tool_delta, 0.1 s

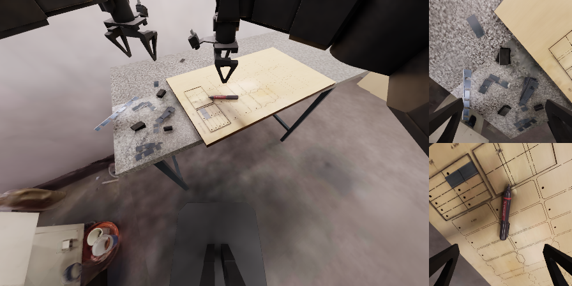R 32 238 437, 1 100 0, -4 0 100, 99. L -260 209 487, 1 100 0, 97 -1 -26, 99. Base. Camera 385, 0 86 51, 100 0 0

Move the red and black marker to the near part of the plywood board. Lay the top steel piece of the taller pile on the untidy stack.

R500500500500500500497 L500500500500500500497
